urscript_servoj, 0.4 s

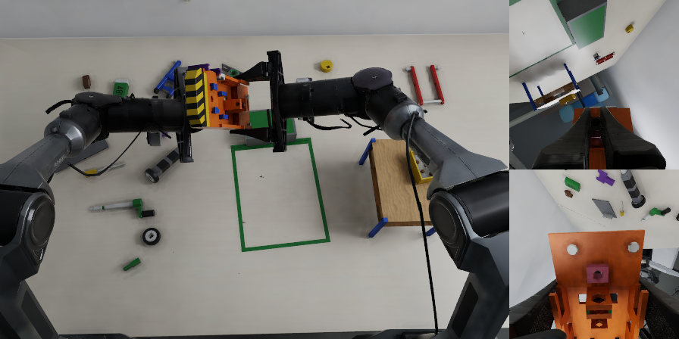R joints 17 117 -83 84 62 40, 398 23 226, 11 95 -31, -90 -4 -44, 80. L joints -7 118 -72 -84 61 -30, 411 55 177, 22 -89 -39, 90 4 43, 11. Camera 3 3 850, 41 -1 -91, -2 -100 0
servoj([0.2989, 2.0416, -1.4481, 1.4705, 1.0744, 0.6897]) # right
rq_move(51) # right
servoj([-0.1181, 2.0582, -1.2503, -1.4736, 1.0564, -0.5265]) # left
rq_move(227) # left

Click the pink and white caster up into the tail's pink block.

servoj([0.3019, 2.0642, -1.4286, 1.4970, 1.0819, 0.6436]) # right
rq_move(157) # right
rq_move(255) # left
